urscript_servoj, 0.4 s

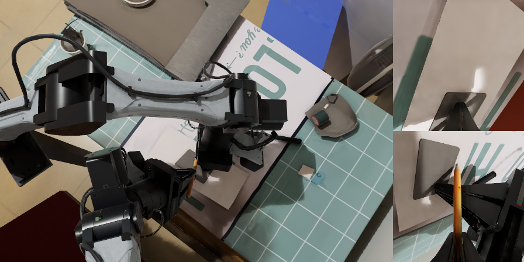R joints 68 110 73 -36 46 -63, 260 12 82, 74 -9 -67, 58 58 56, 7. L joints -34 140 113 -76 28 11, 303 8 17, -42 -28 -86, -56 -66 49, 0. Camera 253 -23 822, 9 13 -99, 81 -59 0
servoj([1.1849, 1.9215, 1.2704, -0.6366, 0.7967, -1.0928]) # right
rq_move(238) # right
servoj([-0.5928, 2.4387, 1.9695, -1.3193, 0.4884, 0.1970]) # left
rq_move(255) # left

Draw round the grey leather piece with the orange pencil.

servoj([1.1872, 1.8942, 1.3064, -0.7238, 0.7984, -1.0908]) # right
rq_move(255) # right
servoj([-0.5937, 2.4439, 1.9533, -1.2993, 0.4691, 0.1912]) # left
